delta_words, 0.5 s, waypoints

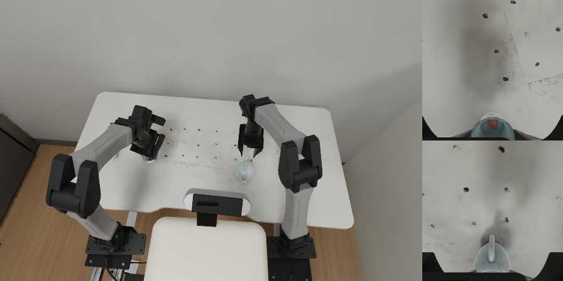R 169 845 424, 1 100 -3, 99 -2 -15, 45. L -229 856 419, 12 96 27, 93 0 -38, 53. Camera 954, 2 87 50, 100 -3 0

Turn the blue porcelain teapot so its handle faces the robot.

R left 1 up 1 tipaway 0 open 1 L left 158 up 10 away 25 tipaway 1 cw 2 tipright 1 close 10
